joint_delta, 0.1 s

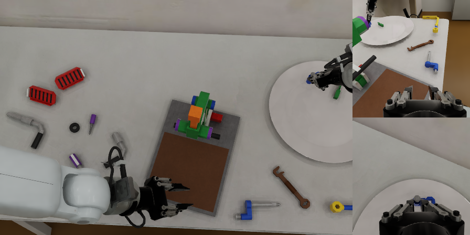R joints 18 52 -87 41 83 -25 -28, 730 -328 76, 44 26 -86, 52 -85 1, 16. L joints -31 -50 112 -113 -68 -2 -10, 360 -8 112, 24 -70 -67, -96 -29 -5, 36. Camera 113 -1 1092, 42 3 -91, 8 -100 0

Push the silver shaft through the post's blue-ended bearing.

R500500500500500500500484 L521433483527497532494499
